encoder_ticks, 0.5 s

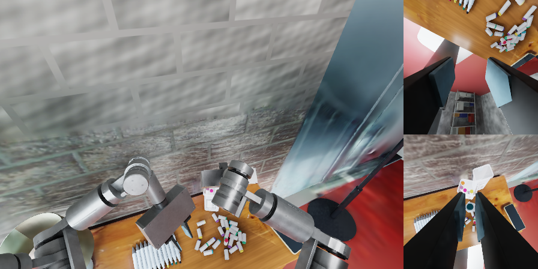R joints 136 -115 32 74 3 -102 -122, 461 -68 317, 49 4 -87, 8 -100 0, 12. L joints -116 -102 147 -95 -42 105 -124, 296 60 261, -27 -33 -90, 77 -64 0, 40. Torso joints 148. Base. Camera 71 0 879, 75 0 -66, 0 -100 0
3600,738,2411,2891,2081,889,665,12,724,886,3724,973,1576,3241,635,40,148,0,0,2048

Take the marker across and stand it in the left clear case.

3727,749,2378,2680,2211,1054,671,5,723,886,3724,973,1575,3241,635,40,148,0,0,2048
